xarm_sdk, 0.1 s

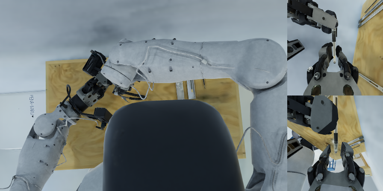R 342 45 177, 0 1 -100, 84 -54 0, 33. L 370 103 152, 61 -79 6, -25 -26 -93, 9. Camera 132 13 1259, 15 -1 -99, -7 -100 0
right.set_servo_cartesian([342.3, 44.9, 177.0, -179.8, -0.6, 57.3])
right.set_gripper_position(230)
left.set_servo_cartesian([369.7, 103.4, 152.2, -86.3, -21.0, -143.7])
left.set_gripper_position(61)

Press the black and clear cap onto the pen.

right.set_servo_cartesian([340.0, 42.9, 187.7, -179.8, -0.6, 57.3])
right.set_gripper_position(238)
left.set_servo_cartesian([370.6, 106.1, 149.5, -87.0, -21.1, -142.7])
left.set_gripper_position(0)
